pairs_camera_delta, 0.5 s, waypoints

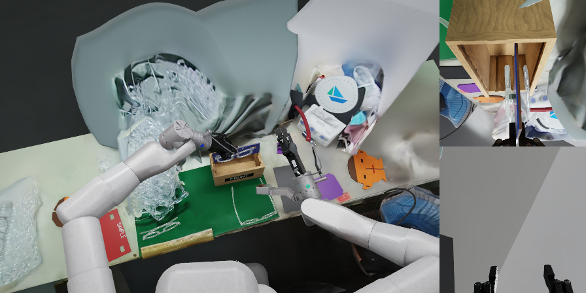R 183 -40 913, -41 -91 7, -41 12 -90, 58. L 51 10 1064, 70 17 69, -21 -88 42, 3. Camera 1133, -1 -44 -90

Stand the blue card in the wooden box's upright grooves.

R: position x=+0 y=+0 z=+0 | L: position x=+2 y=+9 z=+19 rotation rx=-0.9 ry=-2.9 rz=+1.4 grip=-3
